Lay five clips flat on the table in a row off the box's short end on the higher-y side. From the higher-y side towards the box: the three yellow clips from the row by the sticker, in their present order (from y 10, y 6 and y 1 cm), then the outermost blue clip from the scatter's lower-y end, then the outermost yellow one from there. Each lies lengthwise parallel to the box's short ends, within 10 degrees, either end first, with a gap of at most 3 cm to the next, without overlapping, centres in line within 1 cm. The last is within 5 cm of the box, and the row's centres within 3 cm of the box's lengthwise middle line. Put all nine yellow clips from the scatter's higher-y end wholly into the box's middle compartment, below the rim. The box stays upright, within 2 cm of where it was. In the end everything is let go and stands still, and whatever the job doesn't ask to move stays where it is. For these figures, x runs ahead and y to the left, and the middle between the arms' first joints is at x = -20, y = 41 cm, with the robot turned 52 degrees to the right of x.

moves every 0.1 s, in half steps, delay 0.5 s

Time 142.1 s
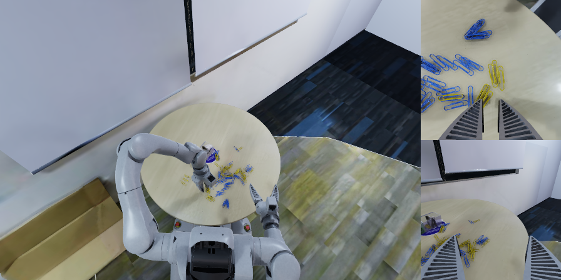C556 R572791374504534594600501496119e544752211 L497824380510599489426500433025e446673357

L506506500493520498500
L504508499498512499500e499526511
L504510501498512499500e498524509
L502512501496512499500
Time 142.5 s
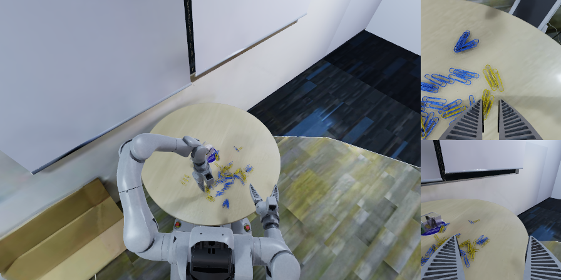C556 R572791374504534594600501496119e544752211 L499824380511597480411501454025e446679360

L502512501498512499500
L502508499500508500500
L501504502
hold
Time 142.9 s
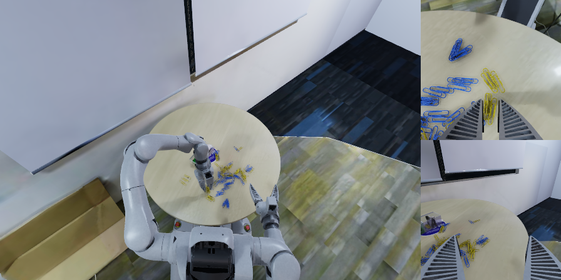C556 R572791374504534594600501496119e544752211 L500825380510596475406501465025e447685362

hold
hold
hold
hold
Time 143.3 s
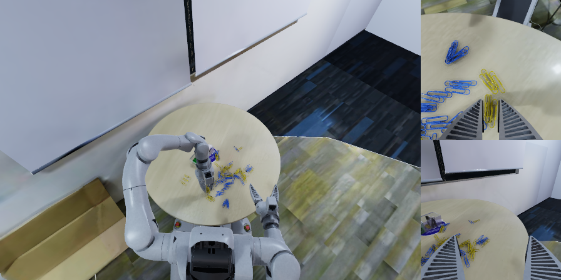C556 R572791374504534594600501496119e544752211 L500827380509596473405501469025e448688363

hold
hold
L500504500
L498508501
L498510501
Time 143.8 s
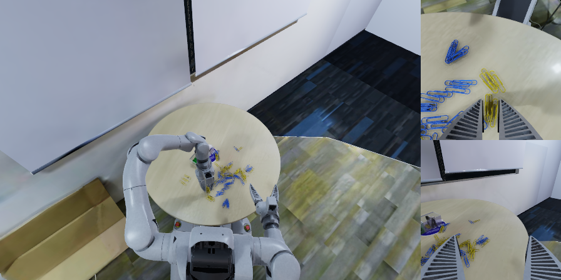C556 R572791374504534594600501496119e544752211 L500827380509596473405500470025e448688363

L501508502
L500508500
L500506500
L500506500
L500506500
L500504500
hold
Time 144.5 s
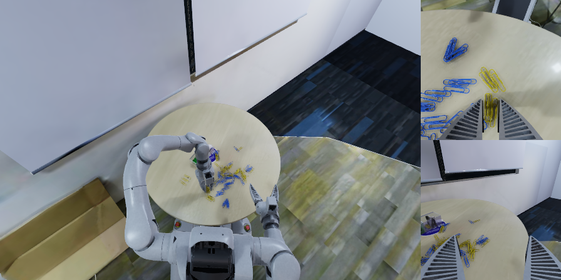C556 R572791374504534594600501496119e544752211 L500828381509596473405500470025e449689364

L498502501
L499504498
hold
hold
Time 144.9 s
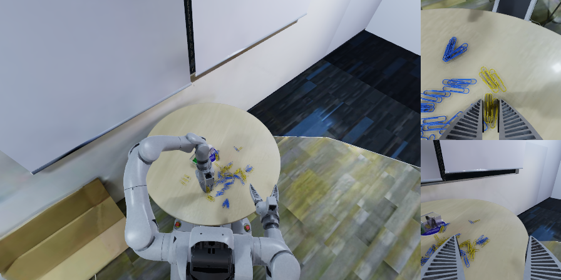C556 R572791374504534594600501496119e544752211 L500829381509596473405500470025e449689364

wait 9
L500502500500500500482
L500502500500500500482
L500502500500500500493
hold
hold
hold
hold
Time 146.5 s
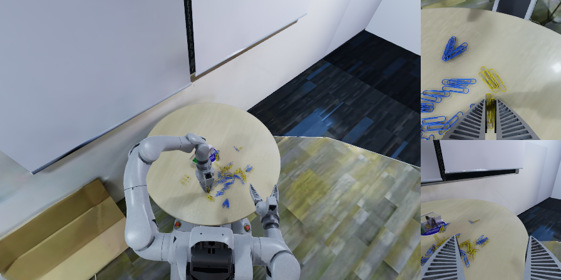C556 R572791374504534594600501496119e544752211 L500829380509596473405500470007e449690364

hold
L498498501
L498496501
L498488501
L500482500
L509470516
L520458534
L518472526
